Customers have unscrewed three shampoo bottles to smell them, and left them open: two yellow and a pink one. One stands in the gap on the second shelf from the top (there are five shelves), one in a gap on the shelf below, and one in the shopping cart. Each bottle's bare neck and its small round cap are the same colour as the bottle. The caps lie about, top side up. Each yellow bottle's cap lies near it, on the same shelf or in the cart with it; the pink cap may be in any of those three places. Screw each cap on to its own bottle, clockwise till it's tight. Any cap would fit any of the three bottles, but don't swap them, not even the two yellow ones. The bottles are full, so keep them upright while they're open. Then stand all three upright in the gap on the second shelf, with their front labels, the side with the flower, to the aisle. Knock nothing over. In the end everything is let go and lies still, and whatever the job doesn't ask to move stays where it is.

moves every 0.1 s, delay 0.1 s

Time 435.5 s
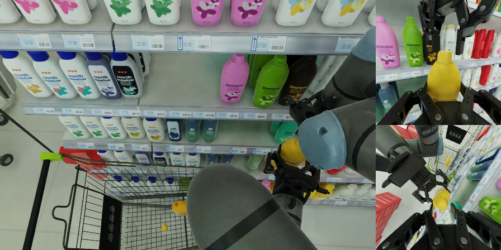C559 R577640326500600499453501588051 L579662331537517591593498463079

R500503500500500500486
R500504500500500500486
R500506500
R500507499500500500493
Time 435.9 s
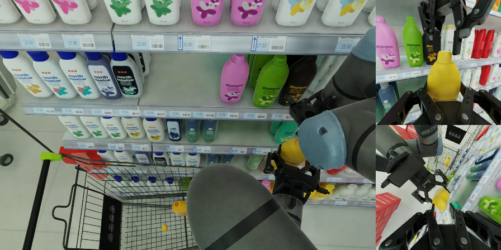C559 R577640326500600500453500588044 L579662331537517591593498463079

R500506499
R500505498500500500493
R501504498500500500493
R501504498499500500463
